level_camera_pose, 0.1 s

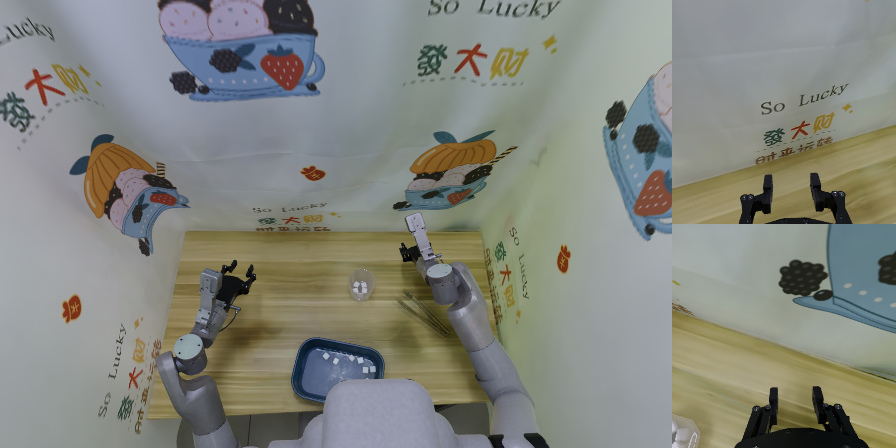R 195 1115 525, -14 67 73, 95 -12 30, 36. L -271 1013 413, 27 29 92, 96 3 -29, 40. Camera 1272, -2 88 47, 100 2 0
R549779381486567573595488530036 L432753353527529592596503471040

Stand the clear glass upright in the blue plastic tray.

R538779371492577563580467550036 L442757353537534587591505459028
